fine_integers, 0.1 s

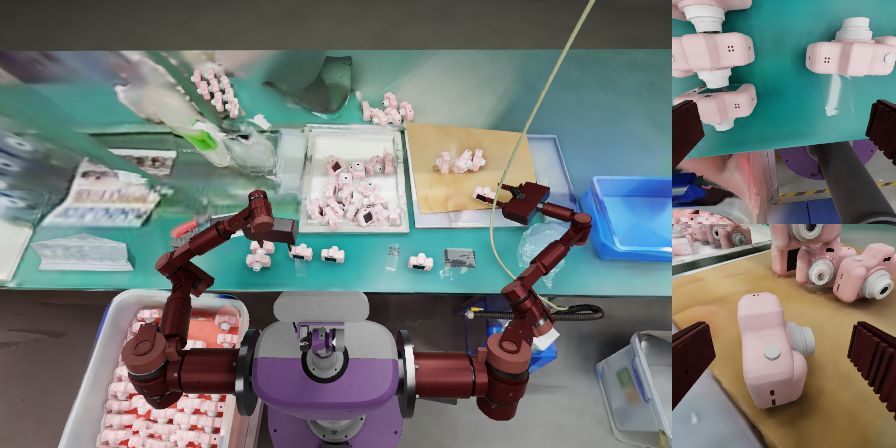R 684 -600 82, 61 69 -40, 75 -66 1, 76. L 437 195 131, 0 -1 -100, -13 -99 1, 92. Camera -113 -39 1284, 48 3 -88, 2 -100 -2
68410,-60049,8195,-21032,-9612,-13790,7586,43657,19498,13086,31279,-1964,-3,9200

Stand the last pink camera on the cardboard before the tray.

69089,-59245,6666,-21011,-9631,-13733,7437,43659,19501,13089,31279,-1965,-3,9200
